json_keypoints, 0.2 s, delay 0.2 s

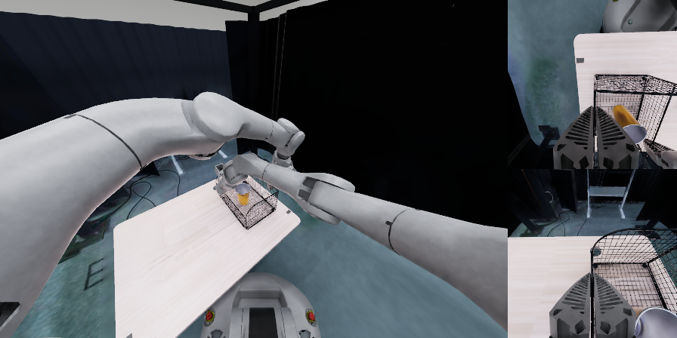R 619 218 84, 46 35 -82, 61 -80 0, 5. L 592 -60 143, 19 14 -97, -62 79 0, 4. Base. Camera 51 26 694, 79 0 -62, 0 -100 0
{"right": {"points": [563.5, 175.2, 181.6, 611.0, 227.4, 83.8, 626.0, 207.7, 83.7]}, "left": {"points": [569.7, -76.7, 259.3, 584.7, -50.4, 142.5, 599.6, -69.4, 142.6]}, "base": [0.0, 0.0, 0.000]}

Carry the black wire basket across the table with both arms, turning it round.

{"right": {"points": [563.5, 176.2, 182.4, 595.8, 248.8, 85.0, 641.2, 189.4, 84.5]}, "left": {"points": [570.1, -77.6, 259.2, 569.7, -31.6, 142.3, 615.6, -90.4, 142.8]}}
